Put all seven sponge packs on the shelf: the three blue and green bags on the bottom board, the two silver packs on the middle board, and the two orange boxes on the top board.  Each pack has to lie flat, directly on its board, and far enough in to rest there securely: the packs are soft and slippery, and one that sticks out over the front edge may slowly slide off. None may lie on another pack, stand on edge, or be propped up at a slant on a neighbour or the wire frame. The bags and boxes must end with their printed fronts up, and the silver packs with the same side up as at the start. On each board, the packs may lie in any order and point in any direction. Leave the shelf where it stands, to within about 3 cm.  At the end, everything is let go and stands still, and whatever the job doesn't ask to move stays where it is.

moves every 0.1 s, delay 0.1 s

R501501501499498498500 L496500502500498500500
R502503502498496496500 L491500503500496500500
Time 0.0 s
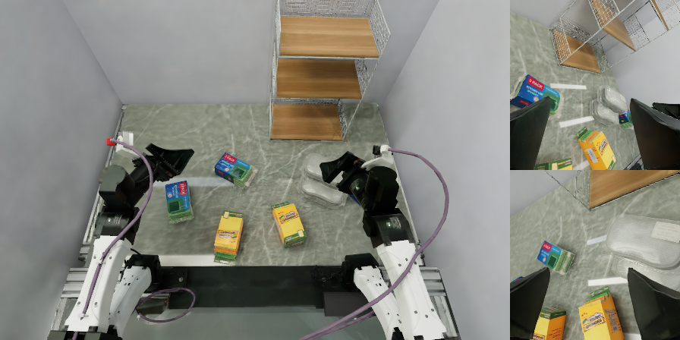C560 R563683364481530593583555500085 L454668365543505590563426474085

R504506504495489490500 L478500507500491500500
R505508506492482485500 L466500510500487500500
R507508508490472479500 L451500513500481500500
R507508509490463475500 L445500512500479500500
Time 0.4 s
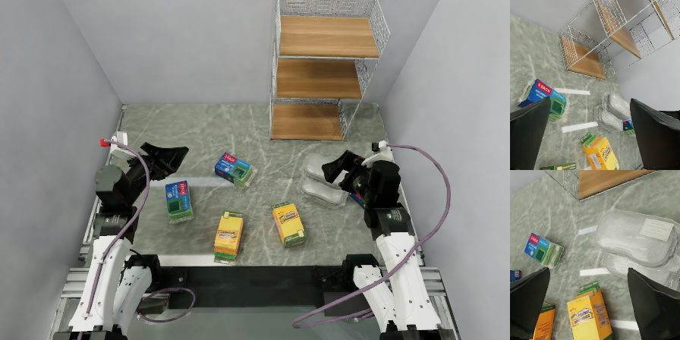C560 R566687366478540589587549500085 L447668367535505594565426480085

R507512507491456473500 L450499508500481500500
R507515505491451473500 L457500505500484500500
R508516503493447474500 L470499502500489500500
R510515502494446475500 L479499501500492500500
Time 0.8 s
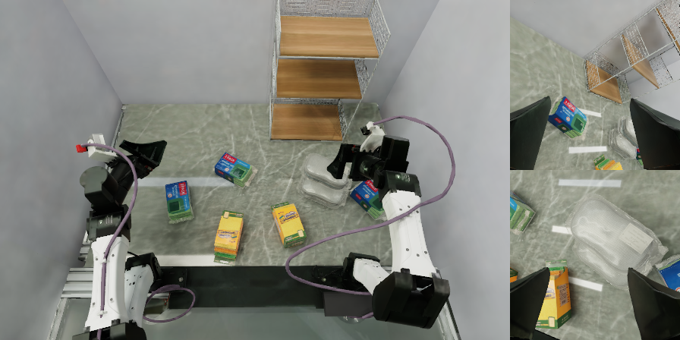C560 R572695372461563567592527528085 L431668370514505599567426494085

R512514501497445477500 L489499501500496500500
R513515500498444479500 L494499500
R515515499499443481500 L496499500
R516515499499443484500 L496499500
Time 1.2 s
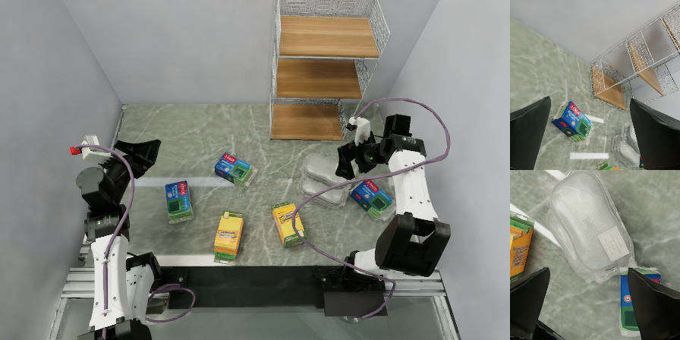C560 R578701376451577541573510568085 L429668370511505599567426496085

R515513498500445487500 L496499500
R514512496500448489500 L496499500
R513509494500455492500 L497499501
R511506493500461494500
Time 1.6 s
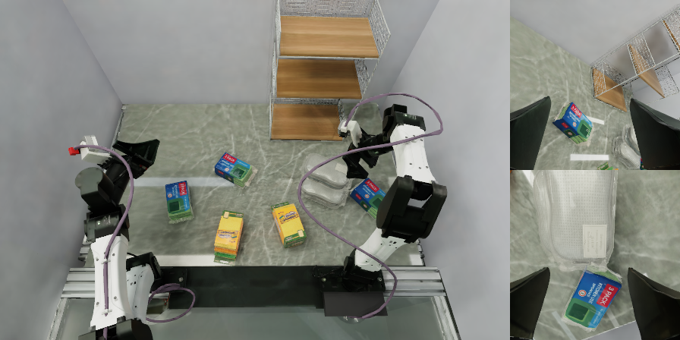C560 R582706379448583519539504592084 L428668370510505599567426497085

R508502491500471496500
R505500490499478498500
R502497489498486500500
R500496491498492501500
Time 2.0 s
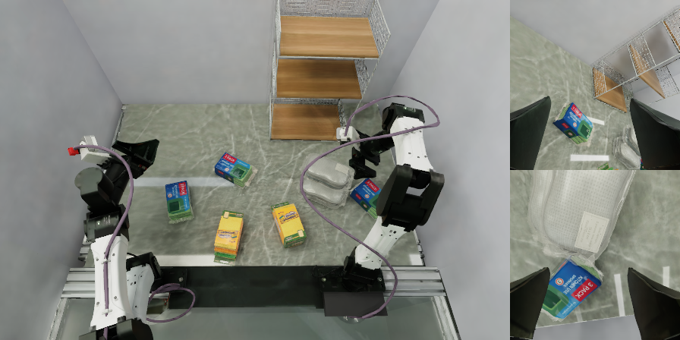C560 R585708379449586507513500599084 L428668370510505599567426497085

R499496491497495501500
R498496491497497501500
R498496491497498502500
R498496492497498502500 L500498500
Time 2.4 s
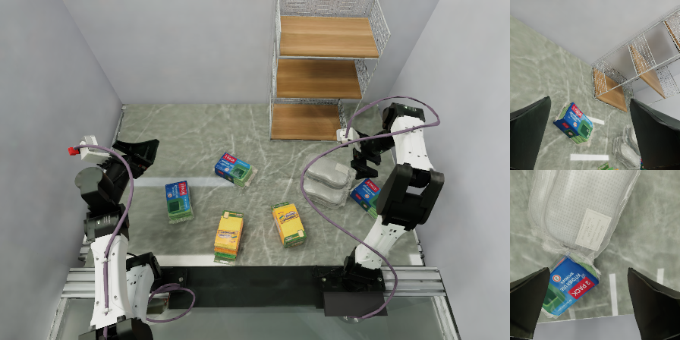C560 R586708379449586505509500600084 L428668370510505599567426497085

R498496493497499502500 L500497500
R498497495 L500497499
R498499496 L500498500
R499501498 L500498500
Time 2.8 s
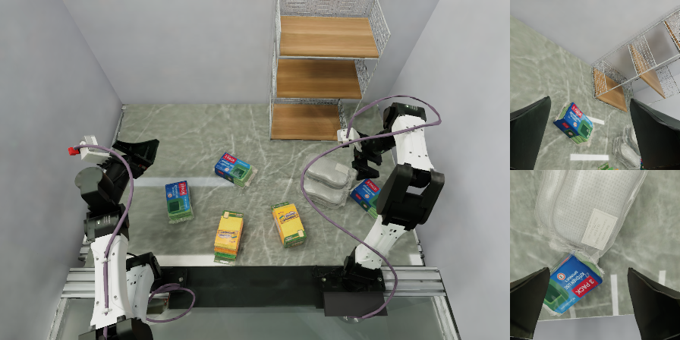C560 R585707377449586503508502600084 L428669371510505599567426497085

L500498500
L500498500
L501498500
L501498500
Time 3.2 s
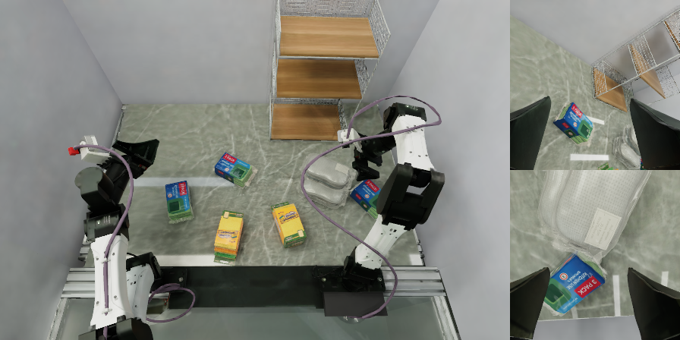C560 R586708377448586502508503600084 L428669371510505599567426497085

L500498500
L500498500
R498500501 L500498500
L501498500
L500498500
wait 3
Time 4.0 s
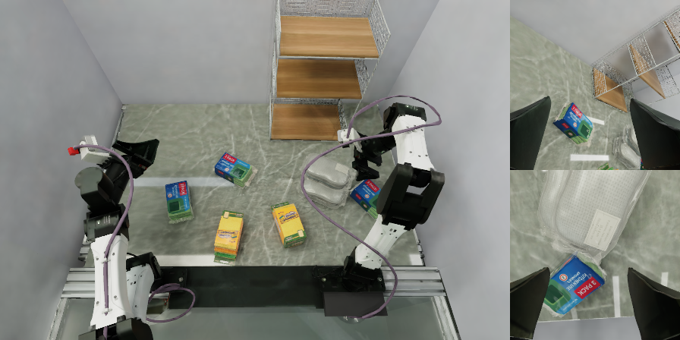C560 R585707377448585502508502600084 L428668371510505599567426497085

hold
hold
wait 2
R500506498
R500513497
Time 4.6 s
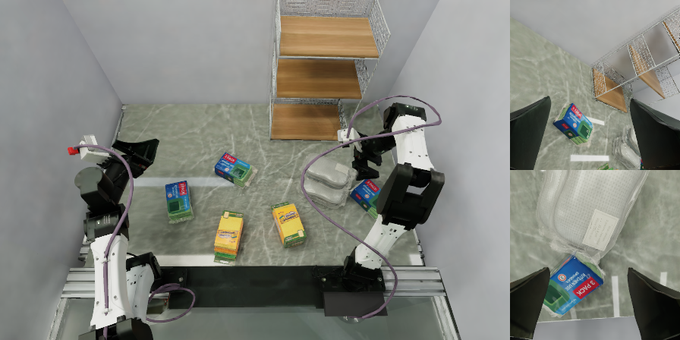C560 R585708377448585502508502600084 L428668371510505599568426497085

R500525497
R500529499
R500525502503499499500
R500520505504499498500
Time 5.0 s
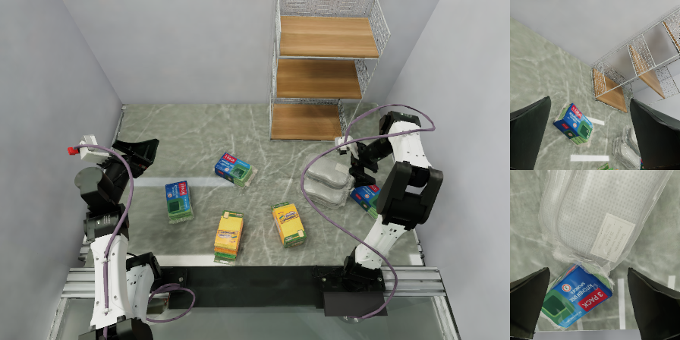C560 R585716374447585499508507599084 L428668371510505599568426497085

R500516507505499498500
R500515505504500498500
R500511505504500499500
R497506505503500499500
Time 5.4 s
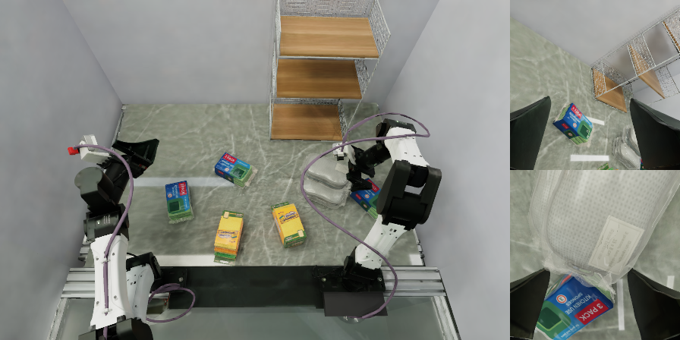C560 R585723375447585500508505600084 L428668371510505599568426497085

R495502506503500499500
R492501505
R492500503
R491499502
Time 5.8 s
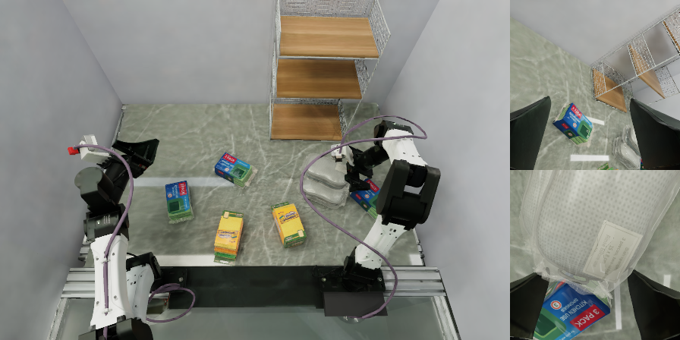C560 R584725376448585501507503600084 L428668371510505599568426497085

R490498503
R490498502
R492497502
R495496501
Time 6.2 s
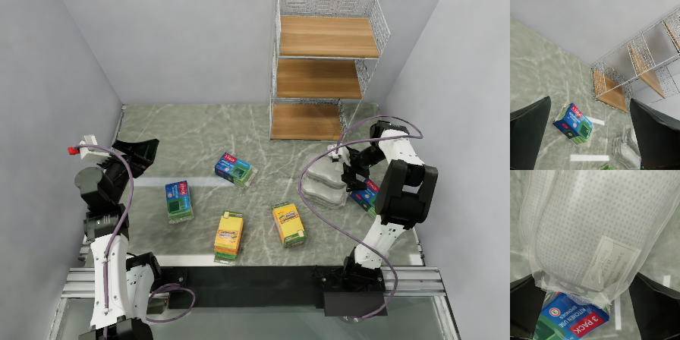C560 R582726376448585501507503600084 L428668371510505599568426497085

R498496501
R498495501
R498495501
R498495501
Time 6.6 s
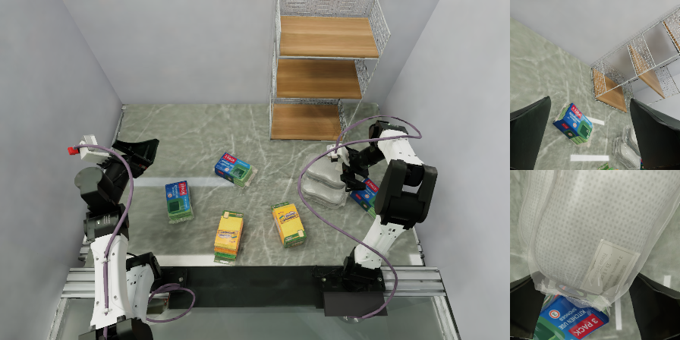C560 R581726376448585501508503600084 L428668371510505599568426497085

R498496500
R499497501
hold
hold
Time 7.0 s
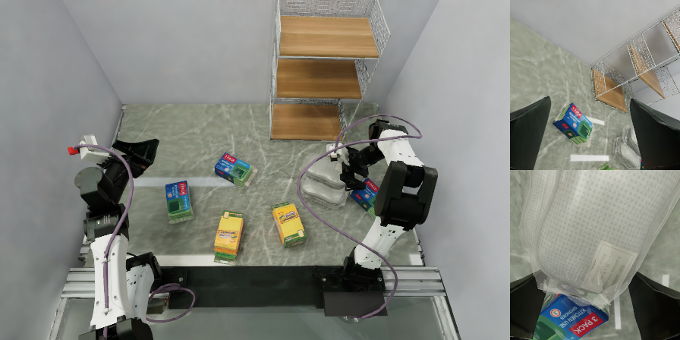C560 R581725377448585502508502600084 L428668371510505599568426497085

hold
hold
R500501500500499500460
R500501500500499500460
R500501500500499500471
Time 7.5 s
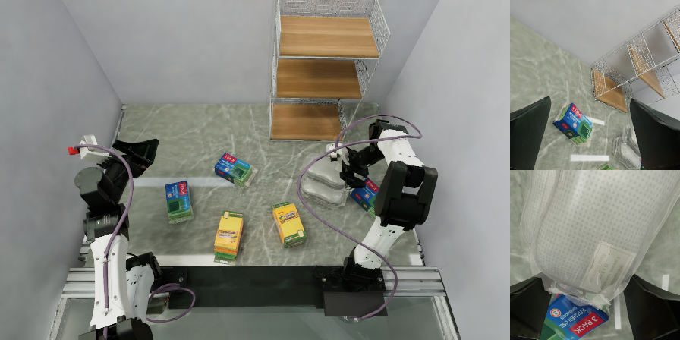C560 R581725377448585502508502600069 L428668371510505599568426497085

R500501500500499500479
R500501500500499500479
R500501500500500500479
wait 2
R500495500
R500490500
R500479502
R500469504
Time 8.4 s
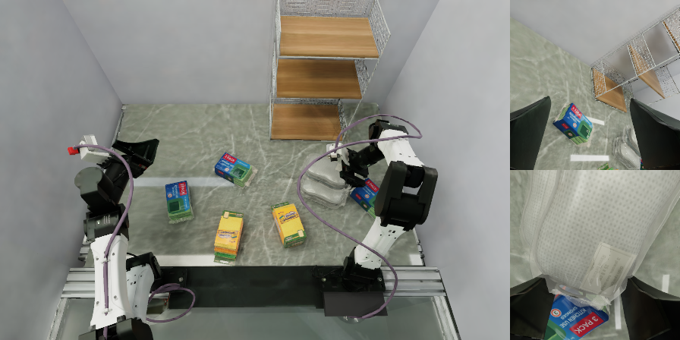C560 R581724376448585502508502600065 L428668371510505599568426497085

R499470515501504500490
R497477521501507501490
R494494535500512501490
R492508547498515502490
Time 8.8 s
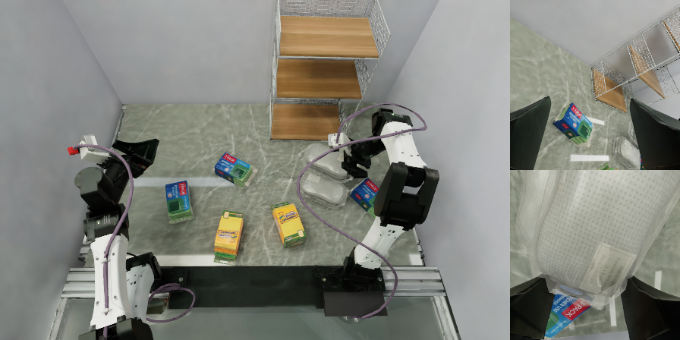C560 R581715382449586507510498599065 L428668371510505599568426497085

R489524551498517502490
R487533551499517502490
R484539539500516501490
R483542533500514500490
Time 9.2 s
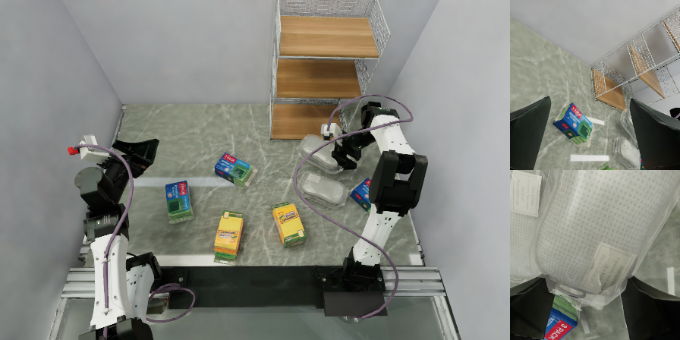C560 R577723394449585509522502598065 L428668371510505599568426497085

R487541525501511499490
R493542517499509499490
R501535511500507499490
R505526510501506498490
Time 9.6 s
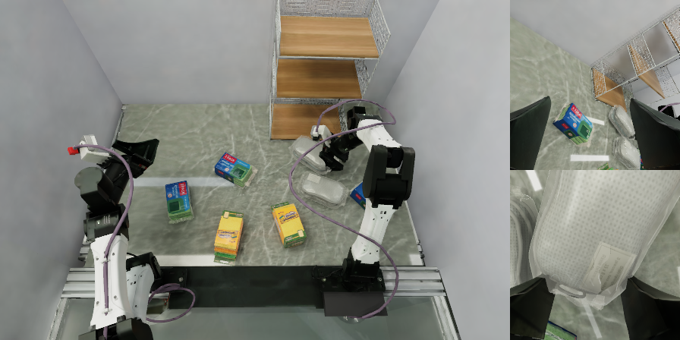C560 R571736399448585512529505595065 L428668371510505599568426497085

R506516508502504498490
R506509508502504498490
R506508506501503498520
R506508503500503498520
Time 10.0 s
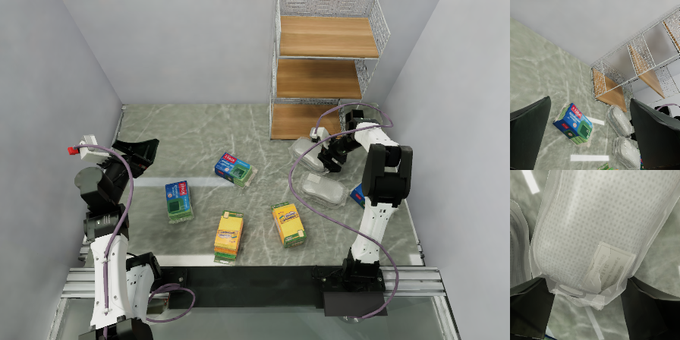C560 R571738400449585514531503595066 L428668371510505599568426497085

R506508502499502498517
R506508501499502498500
R505507501499502498500
R505505501499502498500
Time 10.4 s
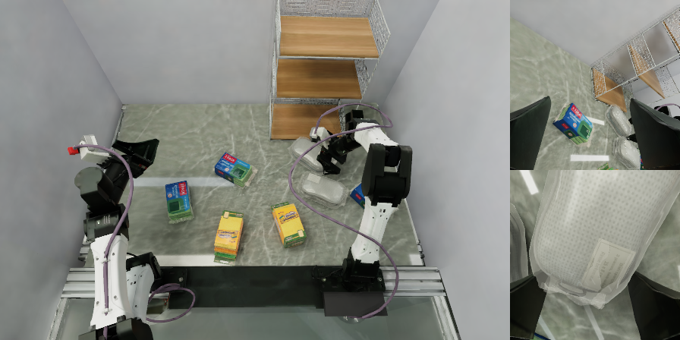C560 R571739401449585514531503595083 L428668371510505599568426497085

R504503500
R504501500500501501500
R502500500502500505500
R501498500505500513500
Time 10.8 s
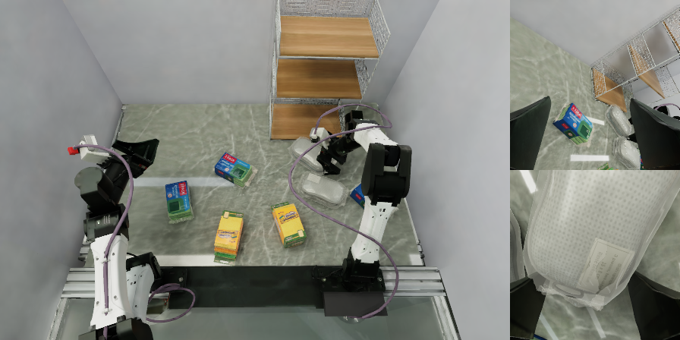C560 R572740401450585515533503594083 L428668371510505599568426497085

R501496500508500522500
R498491503513499533500
R494485507518497540500
R487483510521496544500
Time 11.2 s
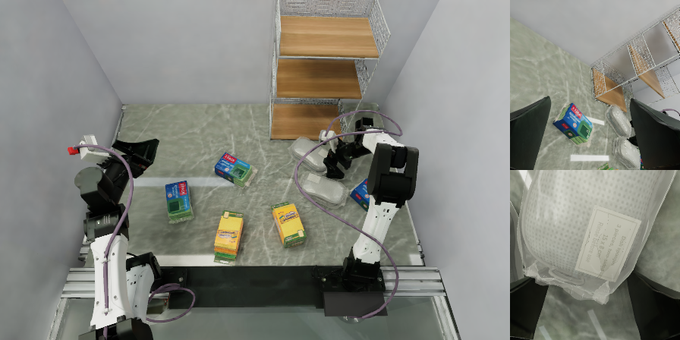C560 R575742399437575520537507593083 L428668371510505599568426497085

R481485511522495545500
R478486510520495541500
R479486508518496536500
R482487505514496527500
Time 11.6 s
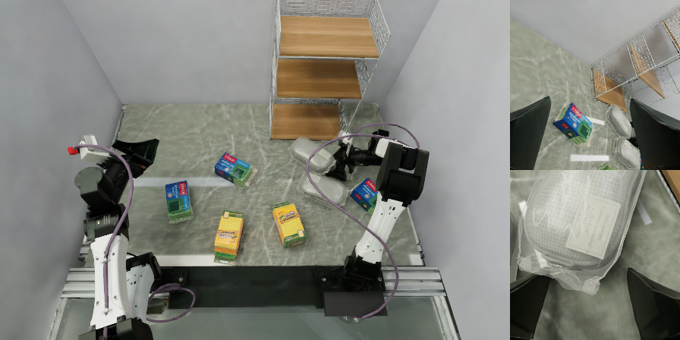C560 R574741402415543530536505593083 L428668371510505599568426497085

R486488503511497521500
R491489502508498514500
R493489501507498509500
R495489501506498507500
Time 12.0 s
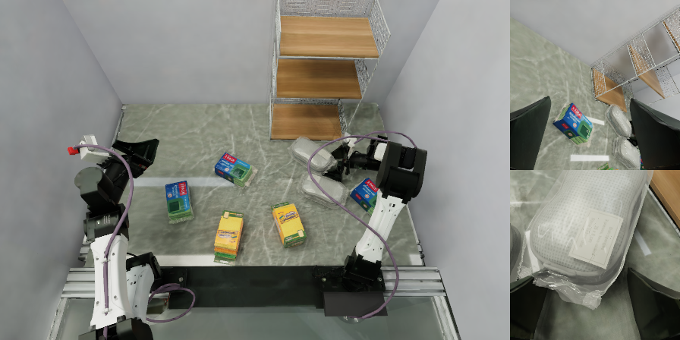C560 R571740402409527531533504594083 L428668371510505599568426497085

R496489501505499506500
R496490501504499506500
R497491501504499505500
R498493501503499503500
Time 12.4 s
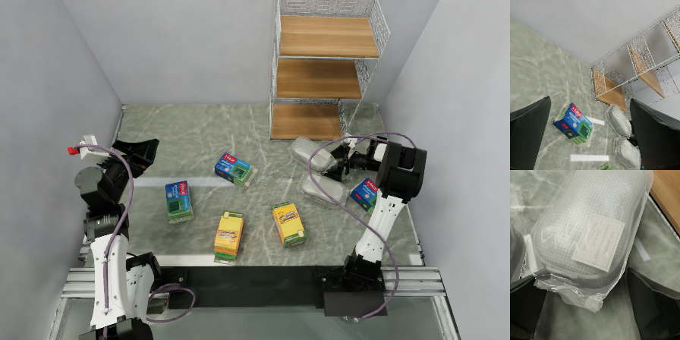C560 R570739403408523531533503595083 L428668371510505599568426497085

R499495500
R500498500
R501499501
hold
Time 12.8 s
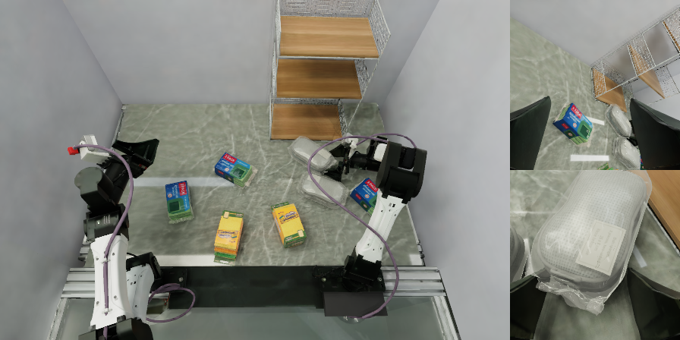C560 R569738403407520531532500595083 L428668371510505599568426497085

hold
hold
hold
R501500502
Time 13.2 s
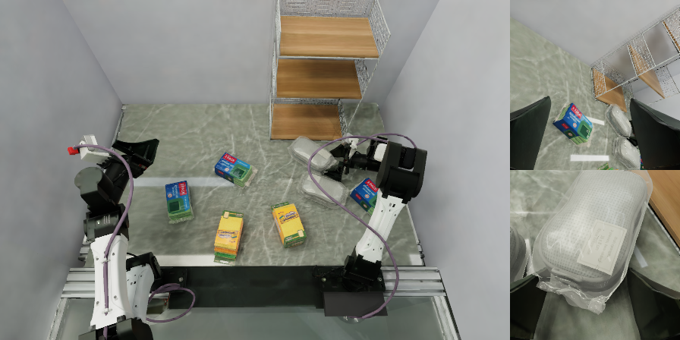C560 R569738403407520531532501595083 L428668371510505599568426497085

hold
hold
hold
hold
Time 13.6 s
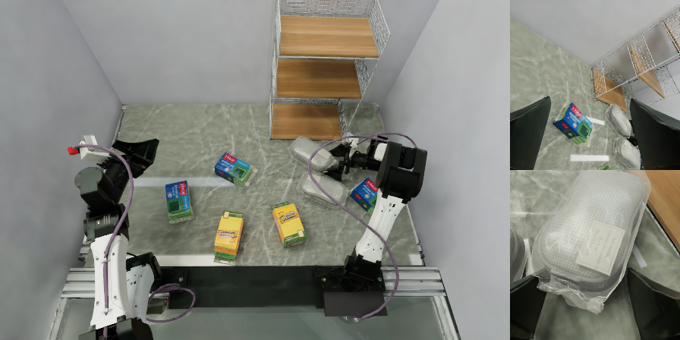C560 R569737403407520531532500595083 L428668371510505599568426497085

R501501500499500500460
R500501500499500500460
R500501499499500500472
R500501498500500500478
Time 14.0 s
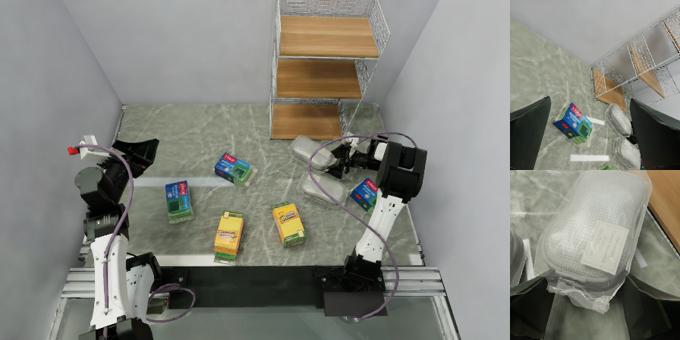C560 R570737403407520531532501595066 L428668371510505599568426497085

R500501498500500500478
R500501498500500500478
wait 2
R500494499
R499487499
R497468496500501499490
R495449495500502498490
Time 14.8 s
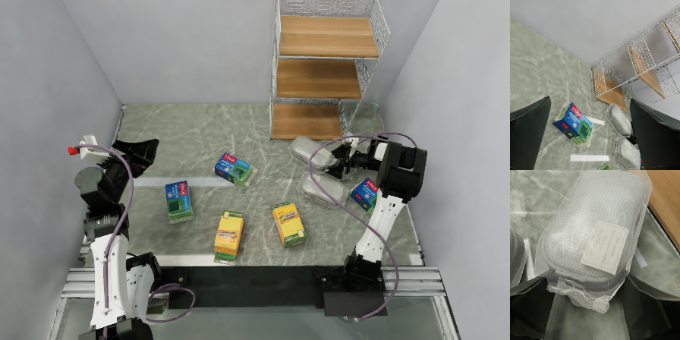C560 R570737403407520531532501595066 L428668371510505599568426497085

R487429489500506494490
R480416486500510490490
R473418484499518489490
R468423489499524489490
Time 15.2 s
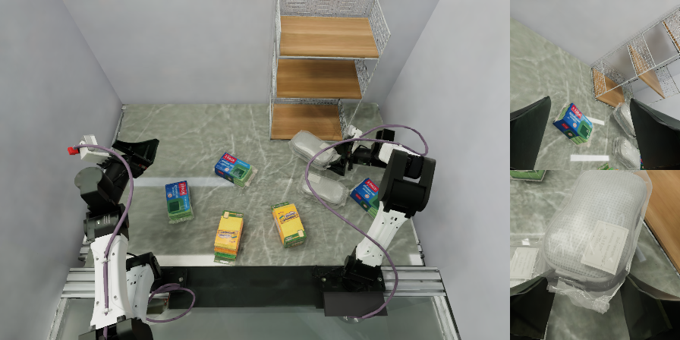C560 R567719397410525536537501593066 L428668371510505599568426497085

R466429493499534493490
R467429498500543497490
R470429503504549504490
R474428508508552509490
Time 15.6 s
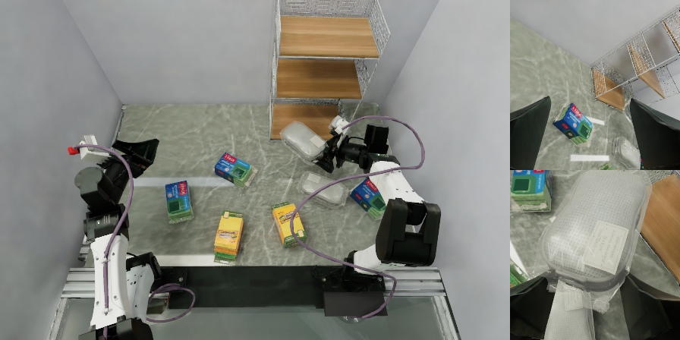C560 R553699389423535554556496583066 L428668371510505599568426497085

R482433513511552513490
R488439516512551515490
R496447516513546515490
R502450515514541514490
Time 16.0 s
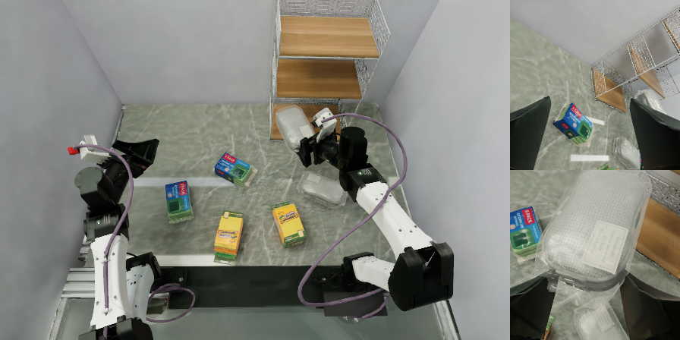C560 R541684388446529579582495557066 L428668371510505599568426497085

R508452514515534513490
R511452513516527512490
R511454512515520511490
R509456511514514510490
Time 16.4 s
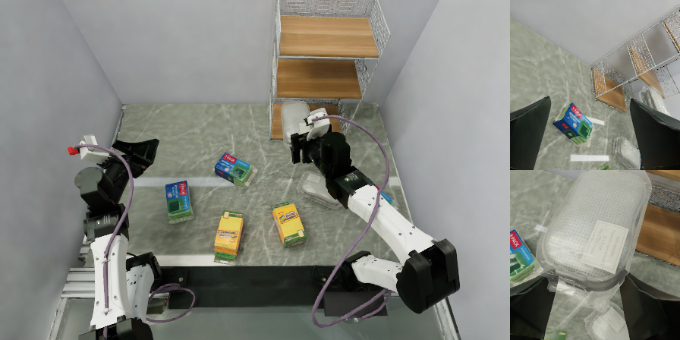C560 R540681389467525591593495536065 L428668371510505599568426497085

R505458509513510510490
R502459507513507509490
R500459507513506509490
R499459507513505509490
